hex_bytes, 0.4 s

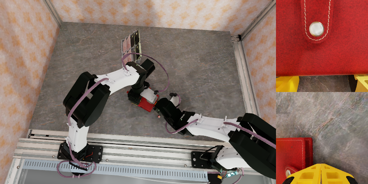R 120 767 239, -23 75 62, 71 56 -42, 0. L 22 767 282, 14 99 -9, -49 -1 -87, 61. Camera 780, 1 93 37, 100 -1 0

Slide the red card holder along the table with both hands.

86389E7A38117F37D7FFF8C47DB82881B8017CC559
